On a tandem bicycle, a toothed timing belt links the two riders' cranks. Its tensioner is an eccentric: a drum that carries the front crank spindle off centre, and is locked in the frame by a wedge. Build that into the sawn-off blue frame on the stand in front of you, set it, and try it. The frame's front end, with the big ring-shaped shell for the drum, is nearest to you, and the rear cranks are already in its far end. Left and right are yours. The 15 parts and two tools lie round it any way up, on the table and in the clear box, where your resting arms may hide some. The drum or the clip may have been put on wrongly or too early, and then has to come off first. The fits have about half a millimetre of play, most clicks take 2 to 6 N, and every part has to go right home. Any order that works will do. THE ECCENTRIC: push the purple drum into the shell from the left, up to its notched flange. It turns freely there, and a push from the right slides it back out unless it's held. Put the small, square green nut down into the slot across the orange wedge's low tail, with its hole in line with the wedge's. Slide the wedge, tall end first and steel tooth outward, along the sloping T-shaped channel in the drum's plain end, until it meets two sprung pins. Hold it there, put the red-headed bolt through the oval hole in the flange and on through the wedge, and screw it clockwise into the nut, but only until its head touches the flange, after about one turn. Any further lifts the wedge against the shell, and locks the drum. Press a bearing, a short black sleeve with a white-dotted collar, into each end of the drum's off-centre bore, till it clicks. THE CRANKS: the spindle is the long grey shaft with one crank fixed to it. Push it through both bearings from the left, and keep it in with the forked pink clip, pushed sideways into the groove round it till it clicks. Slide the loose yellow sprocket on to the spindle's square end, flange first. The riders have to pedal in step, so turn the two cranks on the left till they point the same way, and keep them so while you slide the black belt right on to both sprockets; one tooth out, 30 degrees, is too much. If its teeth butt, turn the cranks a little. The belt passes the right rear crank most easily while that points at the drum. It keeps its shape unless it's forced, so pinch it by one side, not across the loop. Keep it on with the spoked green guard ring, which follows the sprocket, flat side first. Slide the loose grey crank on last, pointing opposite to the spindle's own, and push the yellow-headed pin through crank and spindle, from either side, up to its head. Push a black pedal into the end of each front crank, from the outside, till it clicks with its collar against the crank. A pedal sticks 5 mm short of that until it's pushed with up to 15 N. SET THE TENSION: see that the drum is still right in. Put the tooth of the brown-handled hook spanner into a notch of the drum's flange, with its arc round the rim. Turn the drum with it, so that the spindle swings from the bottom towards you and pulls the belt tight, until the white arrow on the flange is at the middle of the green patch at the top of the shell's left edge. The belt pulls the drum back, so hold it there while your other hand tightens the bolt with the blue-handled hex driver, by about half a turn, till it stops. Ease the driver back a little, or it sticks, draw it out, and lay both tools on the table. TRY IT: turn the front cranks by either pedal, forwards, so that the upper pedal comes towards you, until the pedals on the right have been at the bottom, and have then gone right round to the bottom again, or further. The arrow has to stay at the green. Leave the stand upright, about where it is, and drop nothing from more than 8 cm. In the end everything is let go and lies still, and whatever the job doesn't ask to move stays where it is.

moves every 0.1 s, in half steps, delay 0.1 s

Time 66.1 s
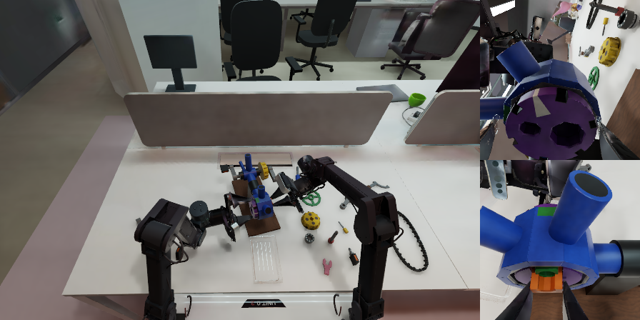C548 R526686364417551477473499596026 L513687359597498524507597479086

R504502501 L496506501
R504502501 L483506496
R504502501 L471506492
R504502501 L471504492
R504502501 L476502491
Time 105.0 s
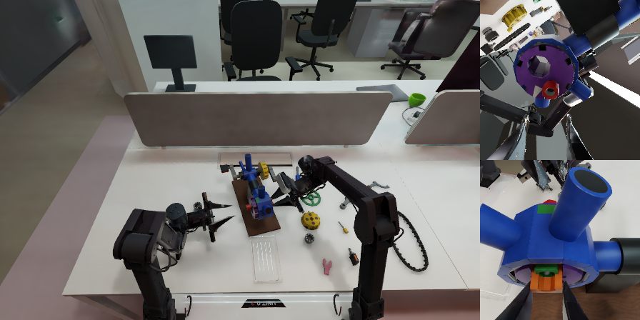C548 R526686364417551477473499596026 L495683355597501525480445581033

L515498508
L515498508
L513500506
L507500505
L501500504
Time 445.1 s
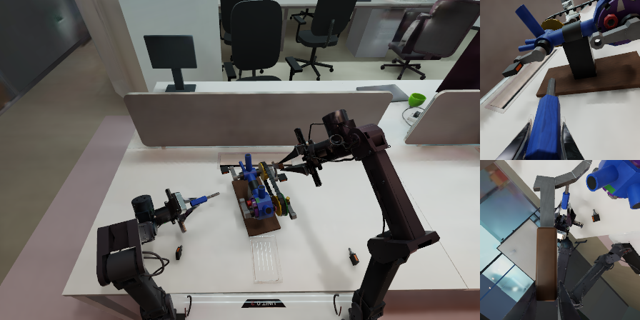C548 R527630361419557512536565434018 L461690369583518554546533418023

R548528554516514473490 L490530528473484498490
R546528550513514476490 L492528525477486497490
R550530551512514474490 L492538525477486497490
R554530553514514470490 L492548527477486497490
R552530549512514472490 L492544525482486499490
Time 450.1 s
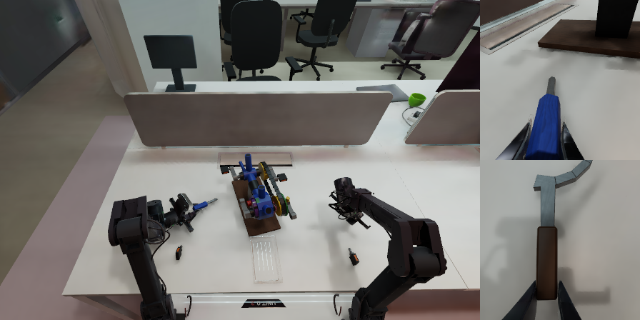C548 R609713365540588526554500416018 L458715378573532560561511421023

R516520496503506490490
R516520498501506490490
R516516496501506490490
R516514496501504492490
R516514496501504492490
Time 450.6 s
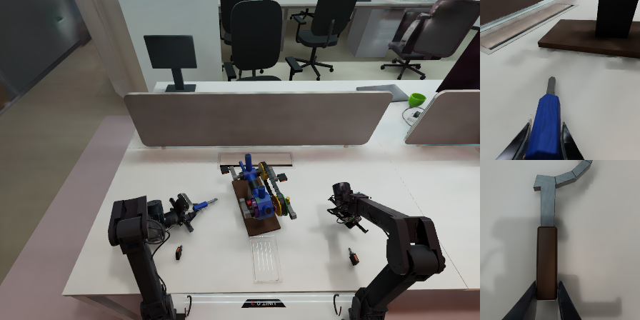C548 R609717364540587527554501416018 L458715378573532560561511421023

R516516496499504492490
R515518494499506492490
R515514494499504492490
R515508494499504492490
R516504496499504492490
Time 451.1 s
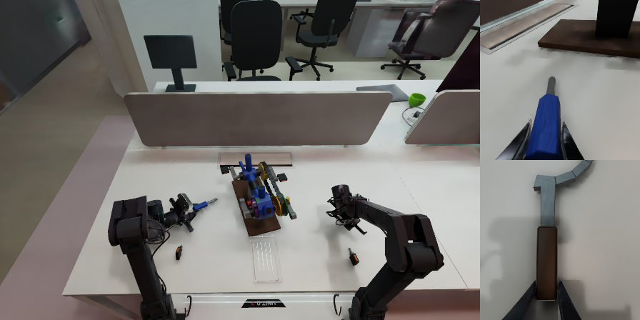C548 R609720364540587527553502416018 L458715378573532560561511421023

R515504494497504492490
R515502494497504492490
R513502494499504492490
R511500494499504492490
R507500495499504494490
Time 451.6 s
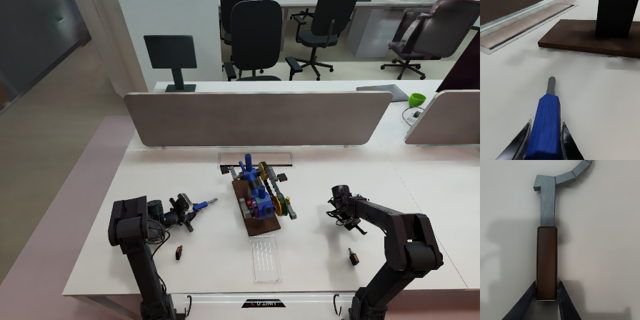C548 R610721364542587527553500415018 L458715378573532560561511421023

R504500497
hold
hold
hold
R500500500500500500514 L500498500500500500514
R500500500500500500512 L500498500500500500510
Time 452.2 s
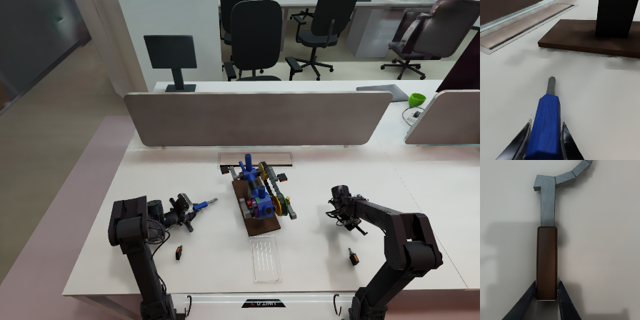C548 R611721364544586526552499414018 L458715378573532560561510421023

R500500500500500500510 L500498500500500500509
L498494502
L499494504
L500494502
R491486495 L489478494
R482470490 L480464485
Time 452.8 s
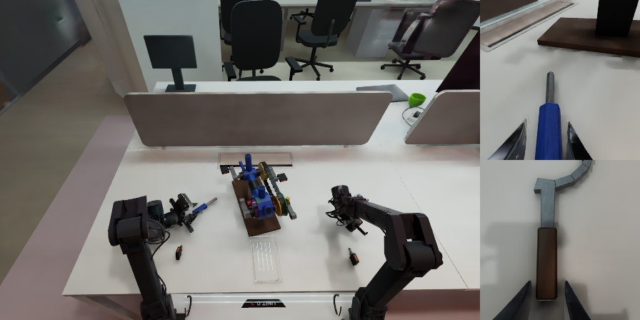C548 R611721363545586526552499414028 L458715378573533560561510421032

R476454487 L474452476
R476448487 L475452469
R486466490 L486472476
R497484494 L498490486
R501496496 L503500495
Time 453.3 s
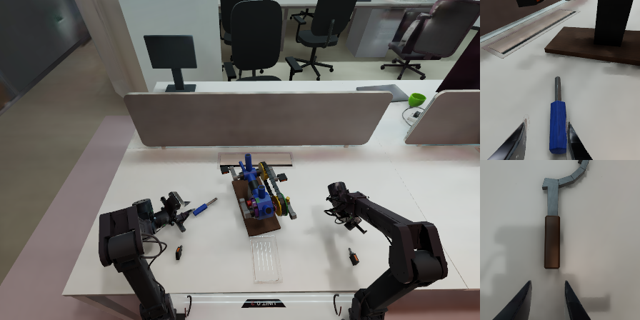C548 R606713361544586526552499415028 L452707374572533561562510422032

R502496500 L504496497
R502496500 L504496497
R502496500 L502496498
hold
hold
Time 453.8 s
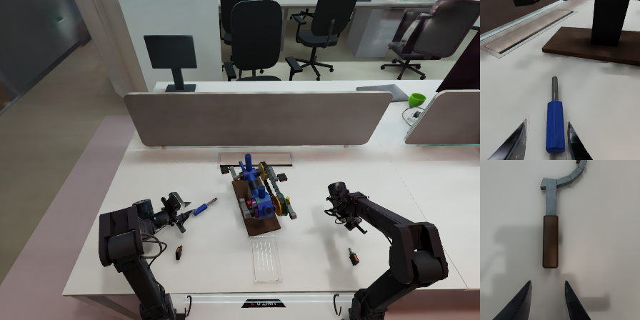C548 R606712361544586526552499415028 L453707374573532560561510421032

hold
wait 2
R495480491498498502500 L488478490498498500500
R489460479496496503500 L479456479
R497452464489490506500 L479442467490492501500
R507462452483486507500 L488444457480488501500
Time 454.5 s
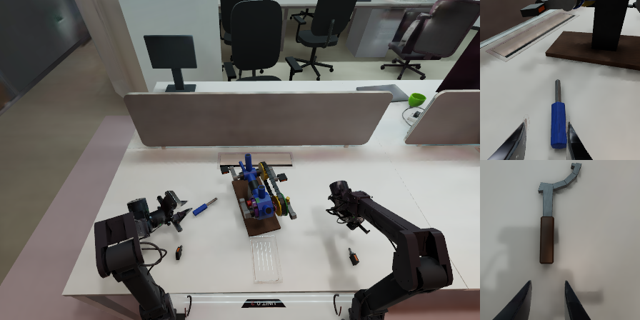C548 R606707359544586526553498415028 L450700372572533562562510422032

R509474452481484507500 L492454461478486501500
R513478448479480511500 L496468456472482504500
R517478439478474515500 L500474447467478507500
R515484449482478513500 L502482457473482506500
R508490446482474513500 L503490453471480506500
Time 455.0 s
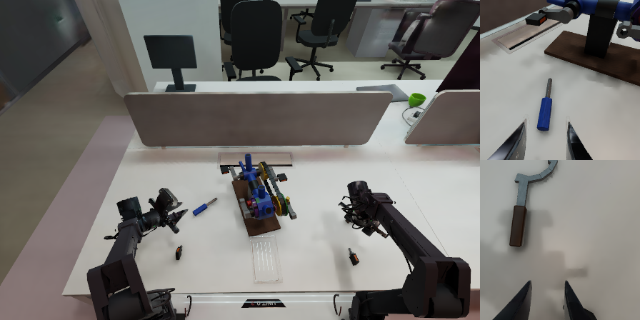C548 R611699347536591519562492422028 L449688361564544563570501429032

R507492436480468517500 L503492441467476507500
R505494449486476514500 L503494453475480506500
R497496450488472516500 L501504449473478506500
R496498442489466520500 L499508437469474509500
R496498456492474515500 L499508452475480506500
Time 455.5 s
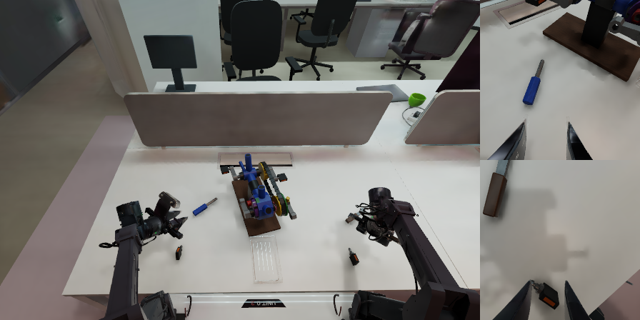C548 R614696334524596515576491435028 L451684350552558563580494440032

R488500459494470515500 L496514448475478506500
R485500454497466519500 L493516436473472510500
R486500462498472516500 L494512446479478509500
R481504466502470516500 L490524445477476507500
R477504465506466515500 L484528436475470512500
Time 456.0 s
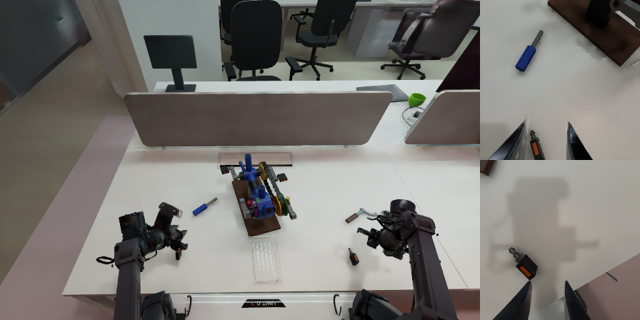C548 R614695324513598516587497450028 L451685337539570560588491454032

R478502473506472513500 L486524447479476509500
R475504479508468513500 L478530447479472509500
R475504479512464512500 L473538441480468513500
R477504483510472511500 L477532451483474511500
R474506490513470508500 L470538460485470510500
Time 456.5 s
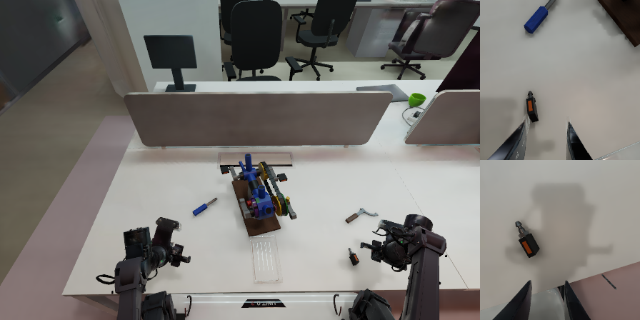C548 R611695316503597523595505469028 L448690324522579557596493472032

R472508490519466505500 L462546461486466514500
R469510494525460502500 L460562476488466516500
R469512498527460502500 L461568496490470514500
R473518508526460498500 L473564522495480509500
R478522515527462494500 L483554537501488506500
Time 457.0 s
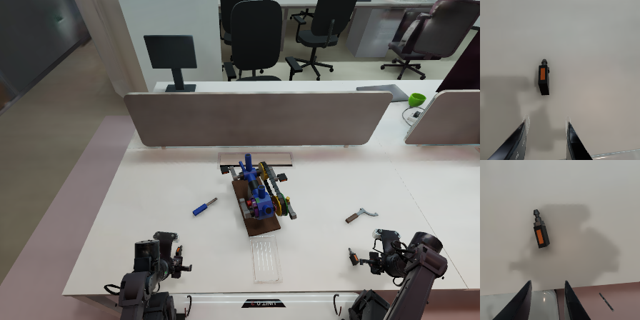C548 R606698313497593536599507492028 L443703319506585552600499491032

R484514516522474497500 L490532530503494504500
R489520524518480497500 L490510516505494503500
R492528529516482498500 L491500507503496504500
R492530529516482498500 L490502503
R494516525514486498500 L490502503
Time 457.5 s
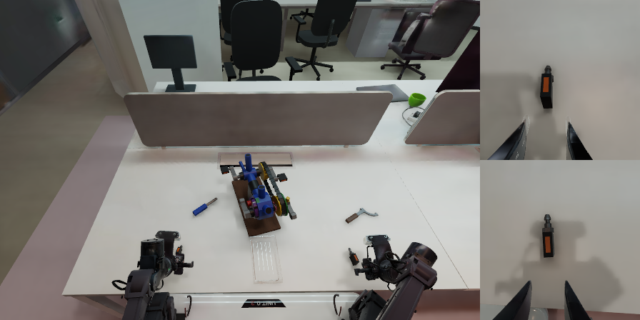C548 R604704315495589545600501509028 L442708323504584553600499494032

R493512523510490501500 L490502503
R491512524508494503500 L492500501
R493514521507498505500 L496500501
R495512519505500503500
R496512517
